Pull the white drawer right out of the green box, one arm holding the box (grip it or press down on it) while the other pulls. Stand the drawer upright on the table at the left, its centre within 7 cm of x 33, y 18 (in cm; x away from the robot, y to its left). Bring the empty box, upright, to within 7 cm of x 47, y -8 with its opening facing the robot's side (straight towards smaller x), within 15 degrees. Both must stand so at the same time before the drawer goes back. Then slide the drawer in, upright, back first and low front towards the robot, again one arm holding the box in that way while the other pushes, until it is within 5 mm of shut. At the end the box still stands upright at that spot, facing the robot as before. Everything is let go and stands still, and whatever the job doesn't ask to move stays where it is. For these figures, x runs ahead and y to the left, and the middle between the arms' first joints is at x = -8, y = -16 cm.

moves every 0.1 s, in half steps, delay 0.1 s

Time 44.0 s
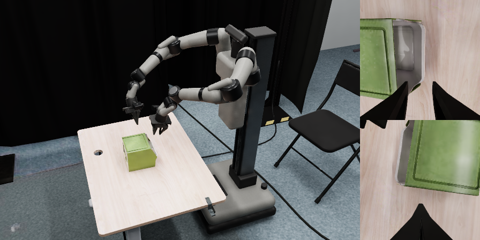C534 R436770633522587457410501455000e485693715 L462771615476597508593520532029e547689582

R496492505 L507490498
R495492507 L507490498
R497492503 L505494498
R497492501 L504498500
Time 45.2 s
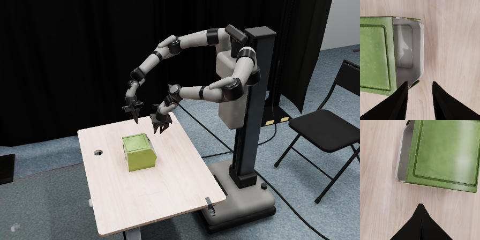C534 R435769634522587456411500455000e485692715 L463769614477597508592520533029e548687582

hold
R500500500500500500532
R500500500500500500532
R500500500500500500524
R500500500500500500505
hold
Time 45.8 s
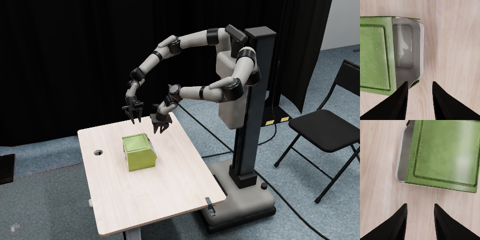C534 R436769634522587456411500455031e485692715 L463769614477597508592519533029e549687582

hold
hold
hold
hold
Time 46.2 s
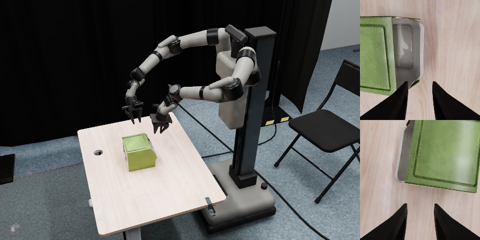C534 R436769634522587456411500455031e485692715 L463769614477597508592519533029e549687582

hold
hold
hold
hold
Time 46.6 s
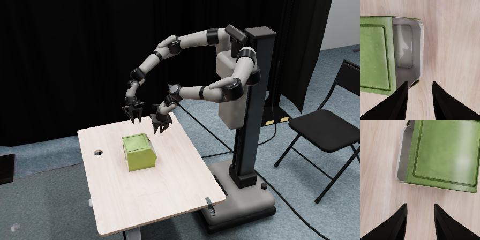C534 R436769634522587456411500455031e485692715 L463769614477597508592519533029e549687582

hold
hold
hold
hold
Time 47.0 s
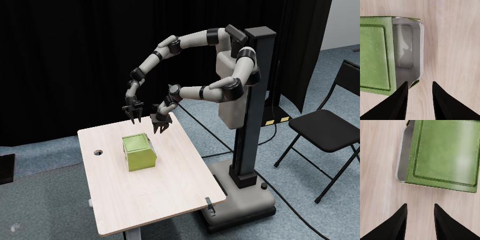C534 R436769634522587456411500455031e485692715 L463769614477597508592519533029e549687582

done
